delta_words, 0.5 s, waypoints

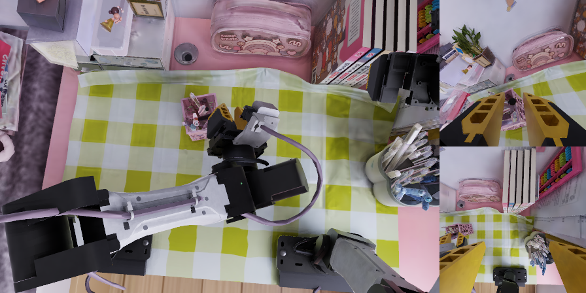R 280 482 202, 2 88 47, 100 2 -7, 94. L 20 651 207, -13 31 94, 88 48 -3, 27. Camera 801, 0 98 21, 100 0 0

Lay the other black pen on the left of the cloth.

R right 0 tipaway 0 L left 6 down 10 near 2 tipnear 1 tipleft 2 close 1
